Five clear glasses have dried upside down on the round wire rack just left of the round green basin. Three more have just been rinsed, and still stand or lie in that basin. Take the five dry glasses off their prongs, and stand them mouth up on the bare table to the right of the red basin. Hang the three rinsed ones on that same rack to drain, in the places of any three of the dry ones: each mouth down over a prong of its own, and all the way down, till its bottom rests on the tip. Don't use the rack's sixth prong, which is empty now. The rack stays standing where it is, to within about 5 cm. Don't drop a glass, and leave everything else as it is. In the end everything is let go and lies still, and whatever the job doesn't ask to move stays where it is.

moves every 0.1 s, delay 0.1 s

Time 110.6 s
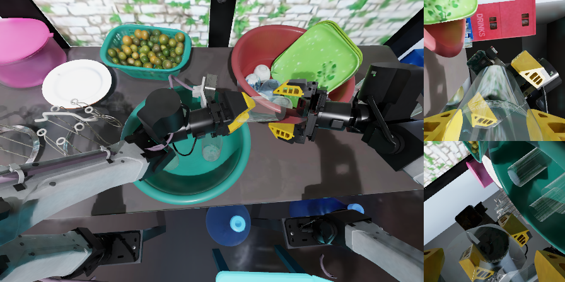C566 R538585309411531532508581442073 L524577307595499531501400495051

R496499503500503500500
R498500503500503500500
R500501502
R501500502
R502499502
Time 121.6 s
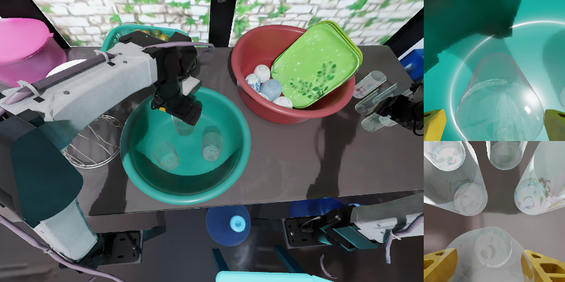C566 R655621333530584545585498448051 L484622322506599511590500457079

R497511497 L505510503
R497511497 L505511503501499499500
R497510497 L505512502
R497509497 L504509501
R497507497 L504506501
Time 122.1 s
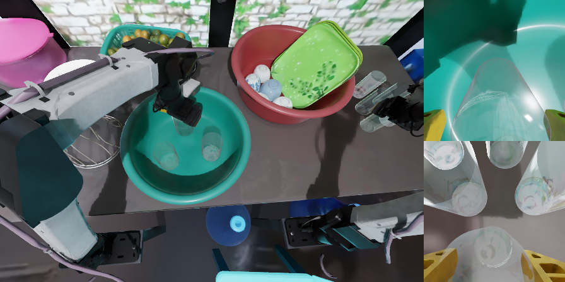C566 R655623333530584545585498448051 L484624322506599512590500457079

R497506497 L505504502
R497506497 L505504502
R496506497 L505504502
R496506497 L505504502
R496506496 L504504501
R496506496 L503504500
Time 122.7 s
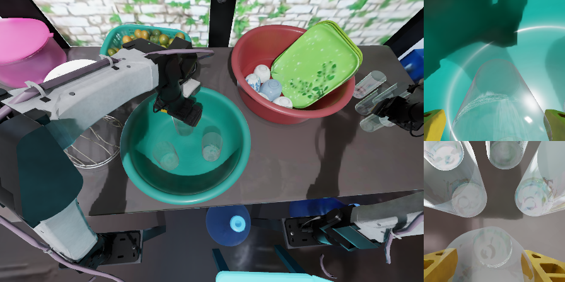C566 R656623333530584545585498448051 L484625323507599513591500458079

R496506496 L502504500
R496506496 L501504500
R496505497 L500504500
R497505497
R497505497
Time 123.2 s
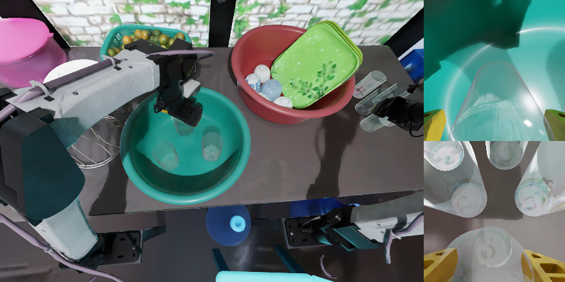C566 R655623333530584545585498448051 L484626323506599513591499459079

R497505497
R497505497
R497505497498500501524 L500500500500501500469
R497505497498500501524 L500500500500501500469
R500501500499500500514 L500500500500501500486
R504493506 L500500500500500500491
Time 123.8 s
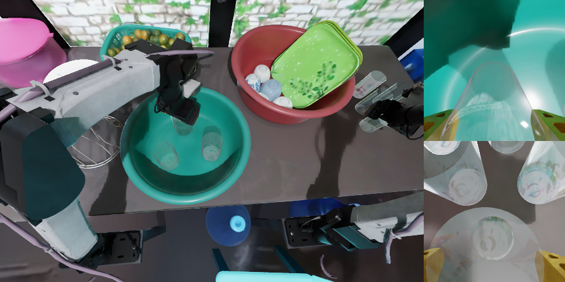C566 R654626331528586542585498448074 L484626323507599512591499459058

R504492506 L500500500500500500491
R504492506 L500500500500500500491
R506474508503500498500 L500489501
R508456510504500497500 L501478502502500500490
R508441511505500496500 L501467503
R506434510505500496500 L501459506505500498490
R492439505504497496500 L498455506507498496490
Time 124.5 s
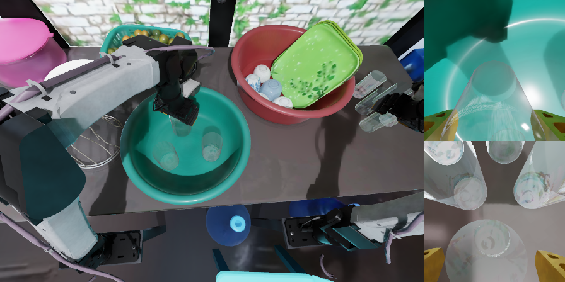C566 R655618332527587540585498448074 L484623321505599509591499459058

R481445502504494496500 L493454503508497495490
R470458499503491496500 L488451499509495493490
R466466500502489496500 L484444499512494491490
R462472498501487497500 L477442497513492490490
R457478495500486498500 L474447493512491489490
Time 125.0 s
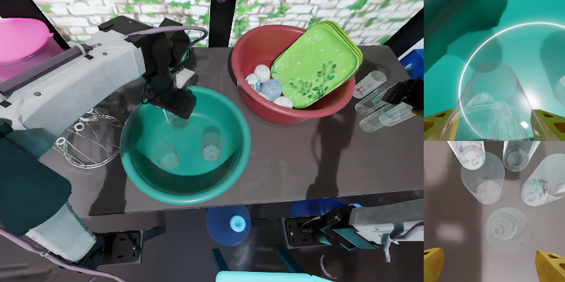C566 R647604331525587542589497454074 L480612321508599515592499462058

R454482493499485498500 L474452492511490489490
R464488494499489499500 L482462493509492491490
R464490493499489499500 L481463493509493491490
R460491491498488499500 L478463493509492491490
R452490490498486499500 L472459492510491491490
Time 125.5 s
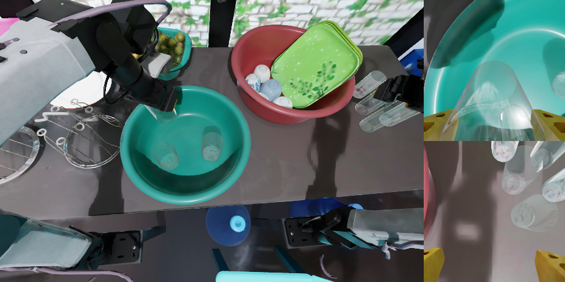C566 R631598329519588543595495469074 L470600320514596526596494472058

R465489493500489499500 L479462494510493492490
R466491492499489499500 L485467494509495493490
R462494490498488499500 L488473494507496494490
R454493489497486499500 L485475494506496495490
R466493490499489499500 L488476495506496495490
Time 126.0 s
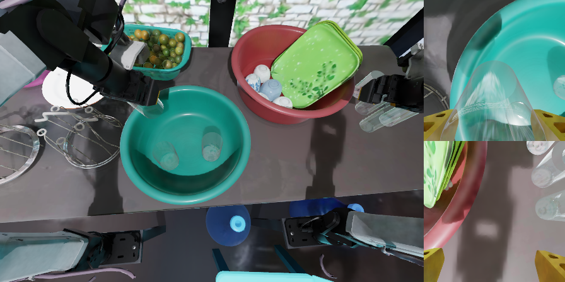C566 R615594327513589543599494485074 L462592319516593533597491479058

R467494490499490499500 L487475494507497496490
R463496489498489499500 L486475493507497496490
R454495488497487499500 L483474492507496496490
R467495490498490499500 L487476493506497496490
R468496490499491499500 L487477492506498497490
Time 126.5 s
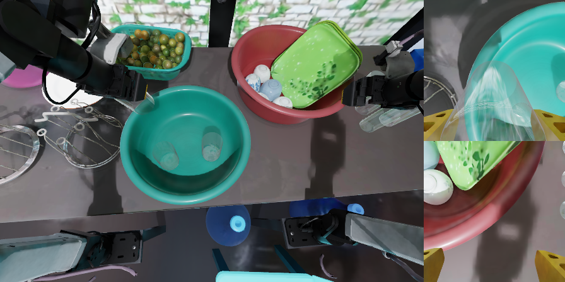C566 R600592324506590542600493501074 L457588320515591538598490485058

R465496489499491499500 L486478492506498497490
R456495487498489500500 L483476492507498497490
R469496489498492500500 L487477492507499498490
R470497490499493500500 L487478492506499498490
R466495490499492500500 L485479492506499498490
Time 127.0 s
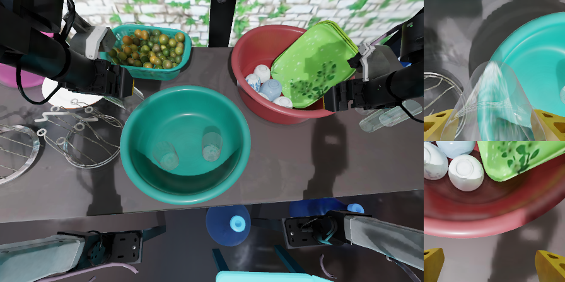C566 R586592321502592539598492515074 L451585319515590541599489488058

R457494489499490500500 L481478492506498499490
R470493492500493500500 L487478493506499499490
R470492493501494500500 L488478493507499499490
R467491493501493500500 L485477494508499499490
R458490492501490501500 L481475494508498499490
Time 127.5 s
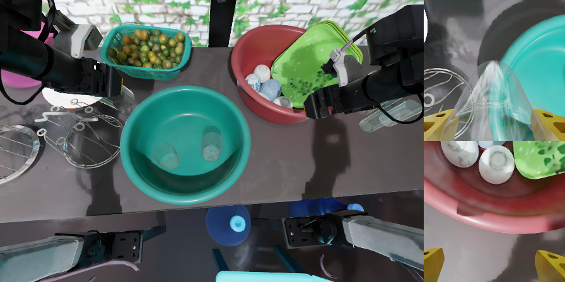C566 R570593317497594534595492531074 L445583319512590543599490493058

R470490496501493501500 L486477494507499499490
R470493496500494501500 L488478494507500500490
R466496495499492500500 L486477495507500500490
R458496493499490501500 L482475495508499501490
R469495496500493501500 L487475495508499501490
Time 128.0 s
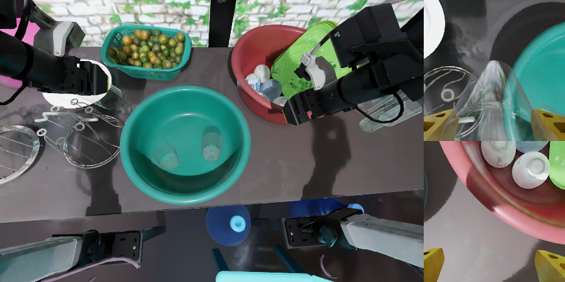C566 R557592315493595532590492543074 L438583319510589544600491496058

R469495495500494501505 L487474496509500501490
R465496494500492501505 L484474496509499502490
R458497493499490501500 L480473496509499502490
R470497495499493501500 L486474496508500502490
R469497495499494501500 L486474497509500503490
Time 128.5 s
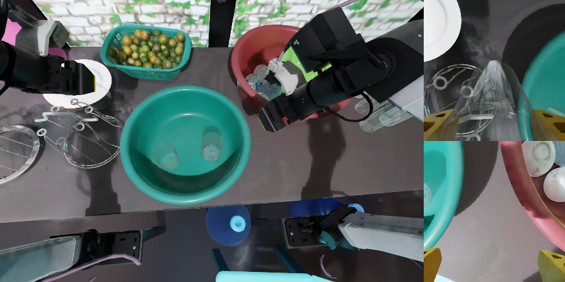C566 R542593312490596528583493556079 L431583319506589545600493499058

R465498494499492501500 L485473498509500503490
R456499492499490501500 L480473499509499504490
R469499494499493501500 L485473499509499504490
R469499494499493502500 L485474500509499504490
R465499494499492502500 L483476500508499505490
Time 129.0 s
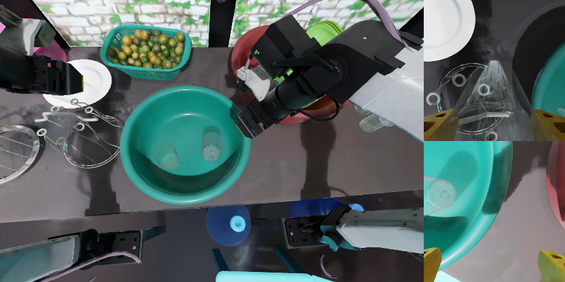C566 R528596310488596523575494566079 L425582318503589545600496501058

R456501491498489502500 L478476501508498506490
R466501492498492502500 L482476502508499505490
R470501493498492502500 L484479502508499505490
R469499493498492503500 L484481503507499505490
R463501492498490503500 L483486503505499505490
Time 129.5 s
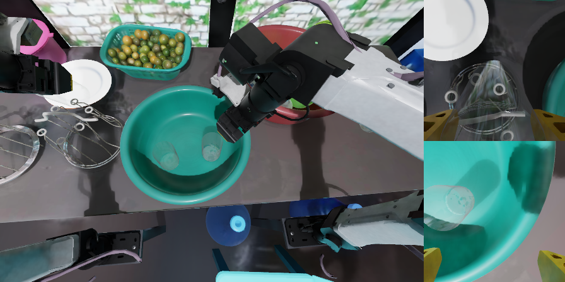C566 R516598308487597520567494574079 L420582318499588547600499504058

R462505490497489502500 L482490502504499505490
R474502492498492502500 L487489503504500505490
R479505492498493502500 L489491502504500504490
R481505493498494503500 L491494501503500503490
R479508493498493503500 L491497501502500503490
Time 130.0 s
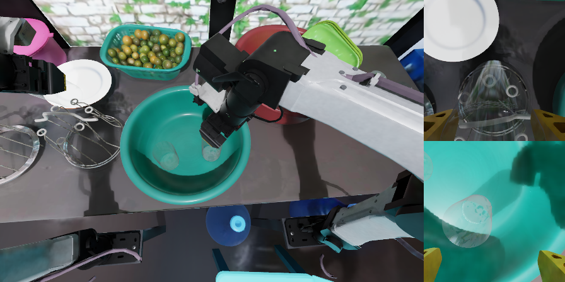C566 R507602306486598516561496579079 L415582319496588547600503504058

R483505494499494503500 L494498500
R487504495499495503500 L495499499
R490505496500496503500 L495499499501500501490
R491508495499496502500 L496499499
R494512493498496500500 L496498499
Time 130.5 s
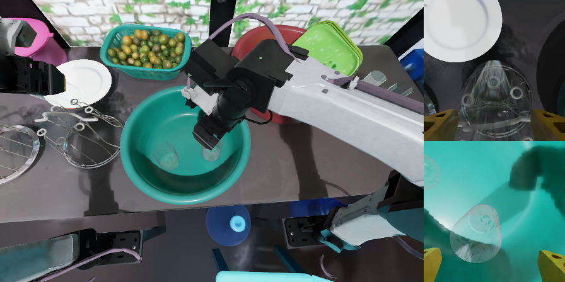C566 R502604306482597517558496581079 L414584319495588546600504504058

R495515492497496500500 L496498499501500501490
R495516492497497500500 L496498499
R496515491497497500500 L496499499
R497512491497497499500 L496497499
R498509491497497499500 L496495499
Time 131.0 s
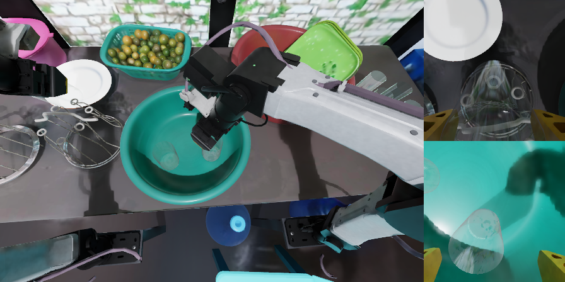C566 R501607306482597517557496582079 L414586319495589545600504504058

R497507491497497500500 L497494499
R498506492497497500500 L496494499
R498506492497497500500 L496494499
R498506492498497500500 L497494499
R498506493498498500500 L499494499
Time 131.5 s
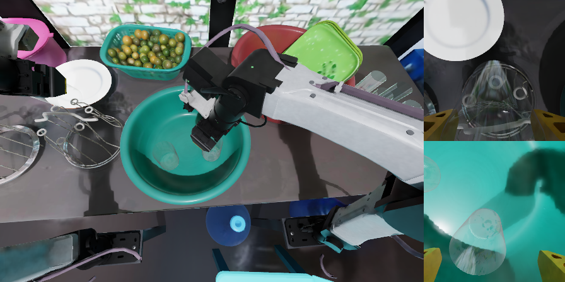C566 R501608306482597516557497582079 L413586319494589546600504504058

R498503495 L500495499
R499500498 L500495499
L500495499
L501495498
L501496499
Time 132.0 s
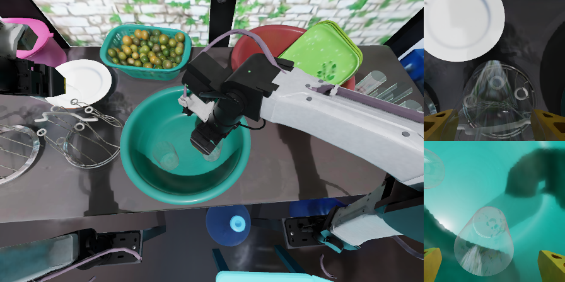C566 R500609304482597514555499583079 L413585319494588546600504504058

L500497499
hold
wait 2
R501502499 L500501501499499500490
R501505498 L500503502
R502506497500499499500 L500505503
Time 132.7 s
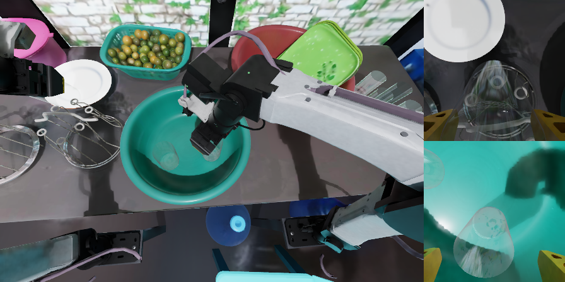C566 R500610304482597514555499583079 L413584319494588547600505504058

R502505497 L501506504498500499490
R502504498 L501508504
R502504497 L501510505497500499490
R502503497 L501511506497500499490
R502502497501499501500 L501513507496500499490
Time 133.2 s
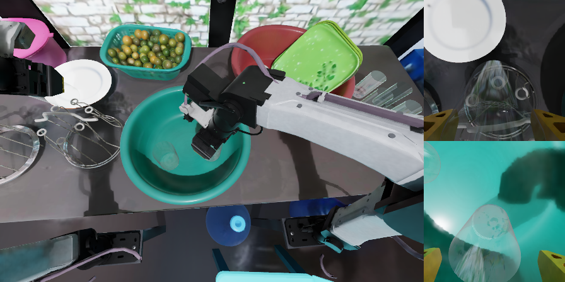C566 R501615303483598512555499584079 L413584319493588547600505505058

R502501498 L501514507496500499490
R502499498 L501514508496500499490
R502498498501499501500 L502513507496500499490
R502497497 L502513507496500499490
R500497499 L501513508496500499490
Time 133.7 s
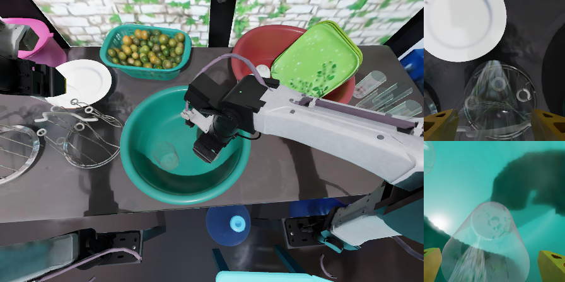C566 R502619301485598511554499584079 L412586320494589545600505505058

R500498500 L501514508496500499490
R499498500 L501514509497500499490
R500500500 L501513509497500499490
R500500500 L501514508496500499490
R500500500 L501515508495500498490
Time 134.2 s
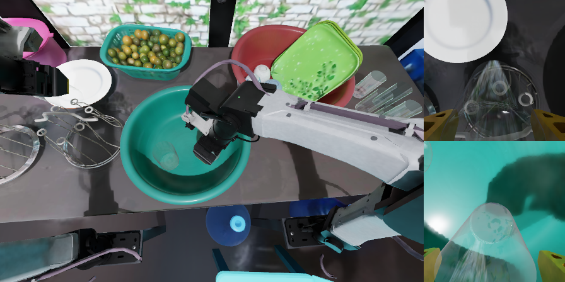C566 R502622301484598512553499584079 L412589322494590544600505505058

R499499501 L501515508495500499490
R499499501 L501514508496500499490
R499500501 L501513508496500499490
R500502500 L502513508496500499490
R500503500 L502514509496500499490
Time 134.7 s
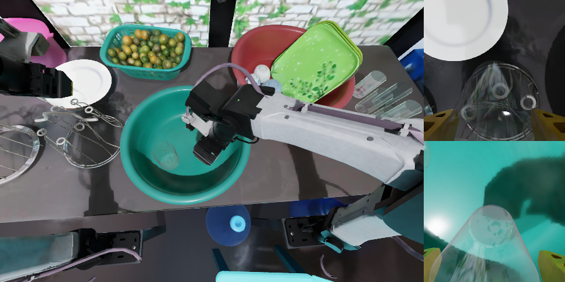C566 R501623301483598512554499584079 L411593323495592540600504505058

L502513509497500499490
R500500500 L502513509497500499490
R499499501501500501500 L502514509496500499490
R499498501 L502515509496500499490
L502515509496500499490
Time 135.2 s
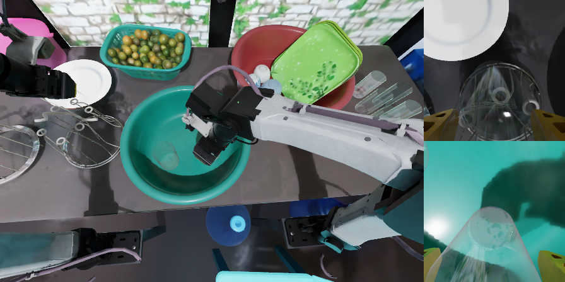C566 R501624301483598513554498584079 L411596324495593537600503504058

R500498500 L502513508497500499490
R500498500 L503514508497500499490
R500498500 L503515508496500499490
R500498501 L503517507495500499490
R500498501 L503517507495500499490
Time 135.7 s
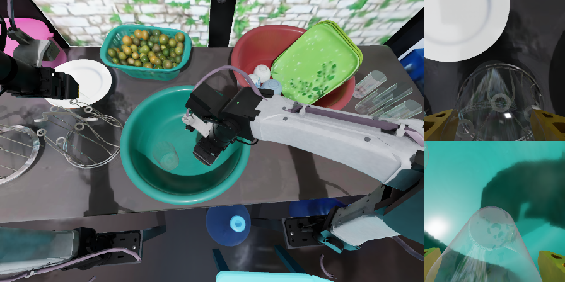C566 R501624301483598513553498585079 L410599325496594535600503504058

R500498501 L503516506496500499490
R500498501 L504515506496500499490
R500498501 L504516506496500499490
R500498501 L504519506495500499490
R500498501 L504519505495500499490
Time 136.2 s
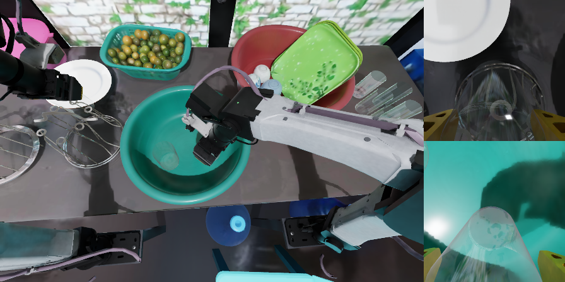C566 R501624301483598513553498585079 L410602326497594533600502504058

R500498500 L504519504495500499490
L505520503495500499490
L505521503494500498490
L505523502493500498490
L505524501493500498490
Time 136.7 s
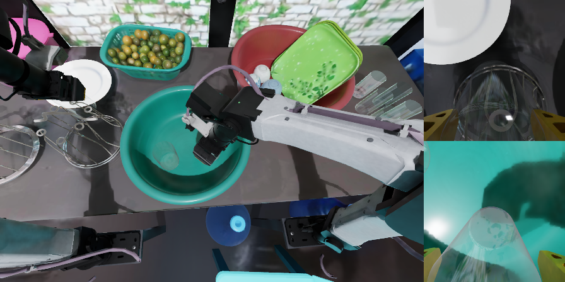C566 R501624301482598513553498585079 L410604327497595531600502504058

L505522501494500499490
L505522501494500499490
L505523501494500499490
L505524501493499498490
L505524500493499498490
